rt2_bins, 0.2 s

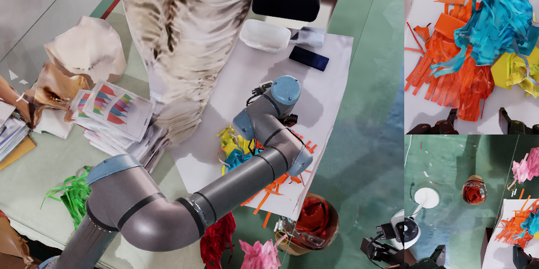R 373 -344 425, 50 -2 -87, 1 100 -1, 88. L 762 -36 153, 24 3 -97, -10 100 0, 58. Camera 87 -8 1255, 45 14 -88, 30 -95 0

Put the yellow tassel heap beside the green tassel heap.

0 128 128 128 128 128 128 0 125 129 131 128 128 128 0
